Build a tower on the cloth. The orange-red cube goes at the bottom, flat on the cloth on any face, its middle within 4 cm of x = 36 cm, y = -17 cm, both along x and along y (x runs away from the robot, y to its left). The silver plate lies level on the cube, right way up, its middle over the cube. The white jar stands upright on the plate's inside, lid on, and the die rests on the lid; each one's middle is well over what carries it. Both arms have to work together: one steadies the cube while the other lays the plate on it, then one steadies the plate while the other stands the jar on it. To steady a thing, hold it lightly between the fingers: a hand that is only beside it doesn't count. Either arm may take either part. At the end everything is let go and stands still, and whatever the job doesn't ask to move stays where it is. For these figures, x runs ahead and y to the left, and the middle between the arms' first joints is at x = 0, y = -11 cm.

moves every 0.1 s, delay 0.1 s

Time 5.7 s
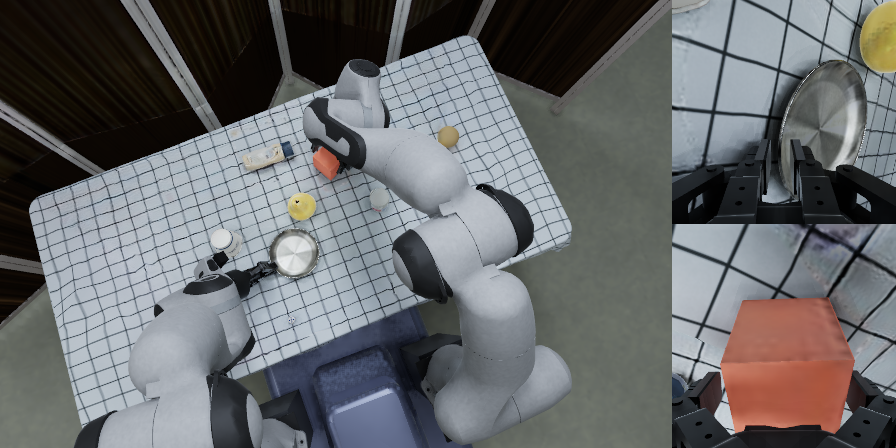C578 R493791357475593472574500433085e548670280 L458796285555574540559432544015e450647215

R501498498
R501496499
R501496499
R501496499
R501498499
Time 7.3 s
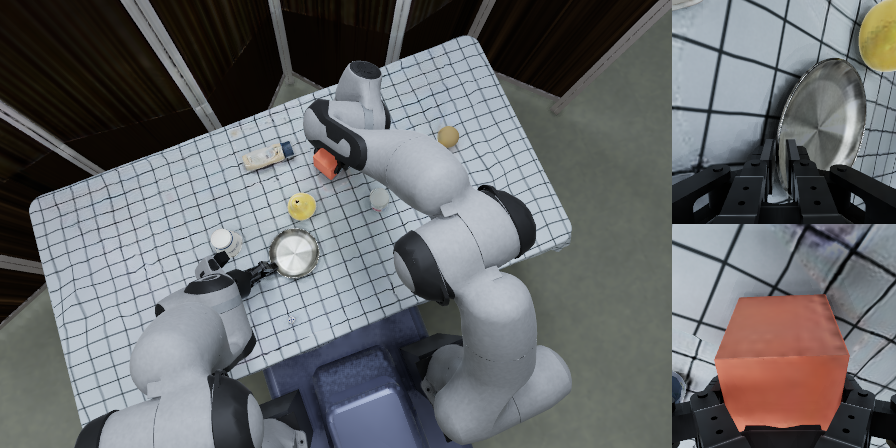C578 R493790356474593472574501433063e549669279 L458796286555573540559432543010e450647216

R499501500499500500482 L501505502
R499501500499500500482 L500505502500500500491
L499504502500500500491
L499504501500500500492
L500503501
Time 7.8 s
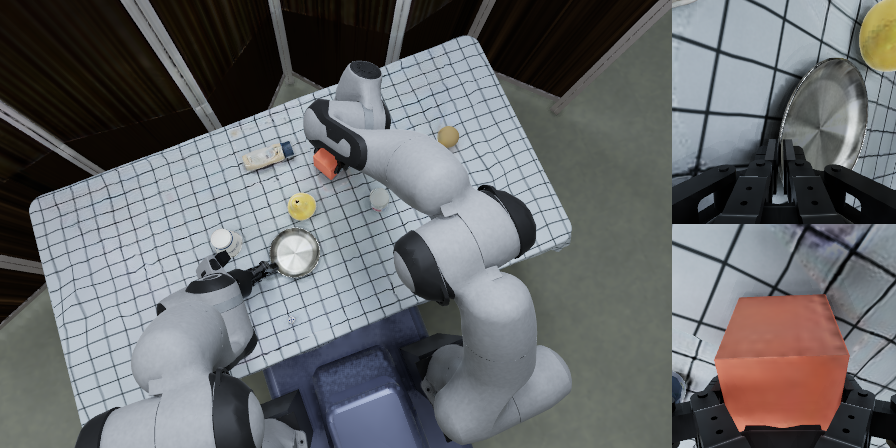C578 R493790356474593472574501433063e549669279 L459797286555573540559432543004e450648216

L500503500
L500503499
L499502499
L499502499
R499501502 L499502499
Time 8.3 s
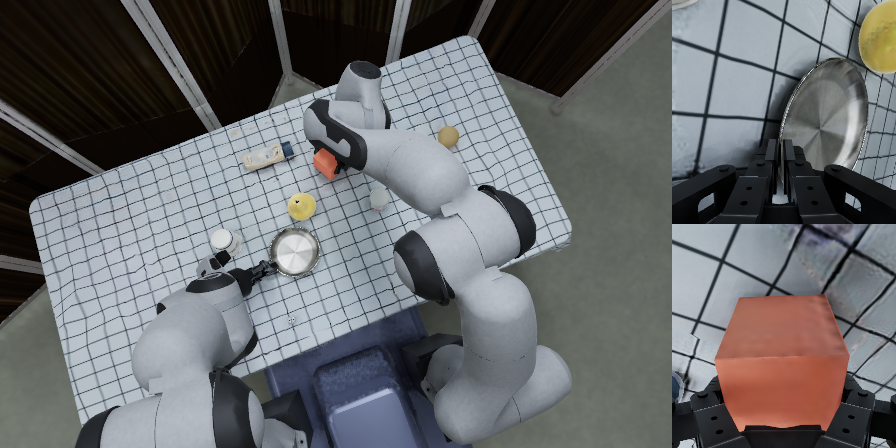C578 R493790356474592472574500433063e549669279 L459797286555573540559432543004e450648216

R499501502 L500502499
R499494503 L500497499
R499488502500501500490 L500491499
R499473502498509499490 L500475499
R500459501496518499490 L500459498500502500496
R501449499491533498490 L499436497500506500496
R503443498487545497490 L499416495500509500496
R506444493483553496490 L492414483501509499496
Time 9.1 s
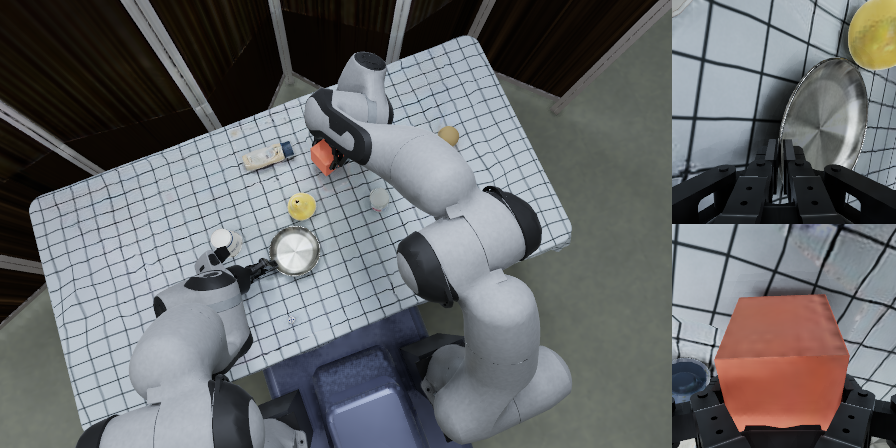C578 R491781358468591472560496420063e550667278 L458791288556575536562433541004e451645212

R509449487480556496490 L487420468501509498496
R511459474476557496490 L478443447500509497496
R513466464474556496490 L472464432499510497496
R514477454471555497490 L473480432499509497496
R515486449470555497490 L478487438499508498496
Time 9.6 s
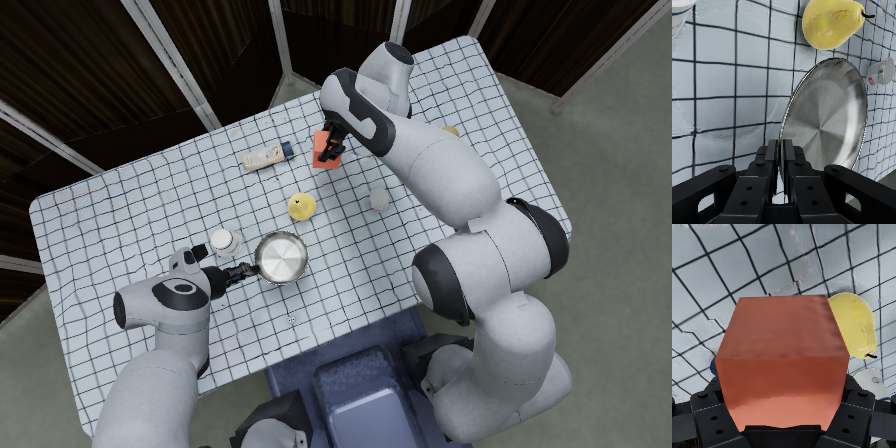C578 R490765356451583475495469405063e554658271 L450772279560574529567433531004e451638193

R516494447468554497490 L488489453500506498496
R517499447467553496490 L495488465500505498496
R517501447465552496490 L502487476501504499496
R517501448463551497490 L505486482501503499496
R516501448461549498490 L507486485
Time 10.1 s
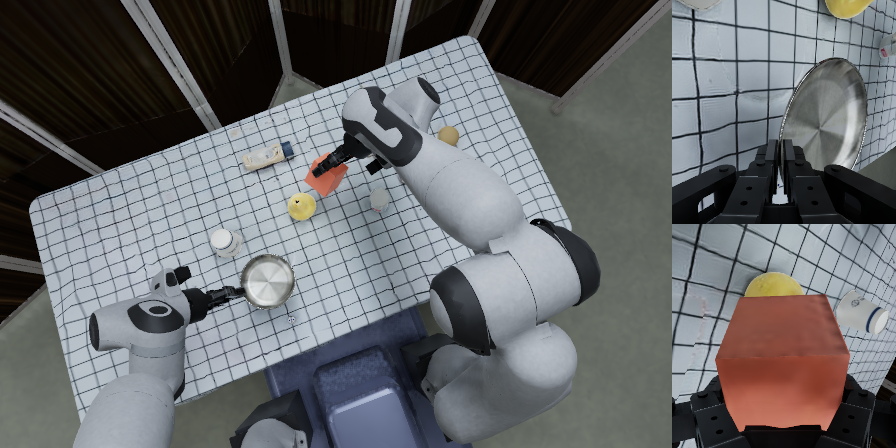C578 R491764341434572477445434449063e559649261 L443773268563574525568433528004e450637189

R516501448460548498490 L507486485
R517501448457545498490 L507486485
R517501448456544499490 L507486485
R517503449454542500490 L505486488
R517505449452540501490 L502486493
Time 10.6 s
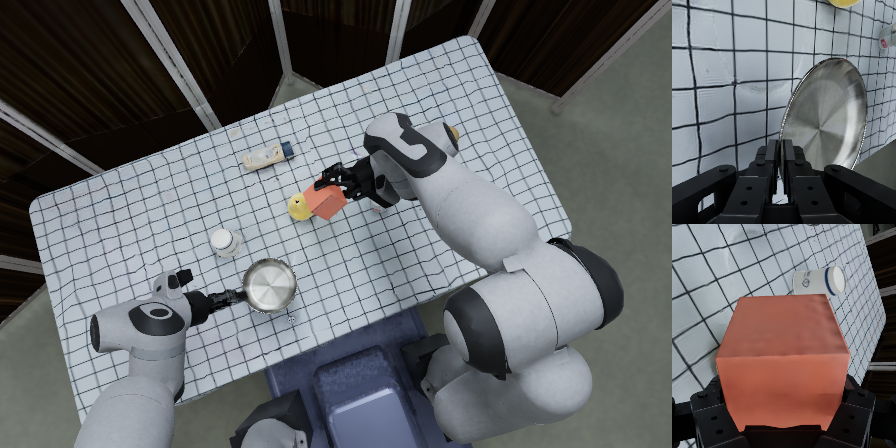C578 R493765326421560483438426526063e562645255 L444773265564573523568432527004e450637187

R517508449450537502490 L500487499
R516511451448536504490 L499490503
R515516453447533504490 L499495504
R515521455446532505490 L499499503
R515535451453525504490 L499503502
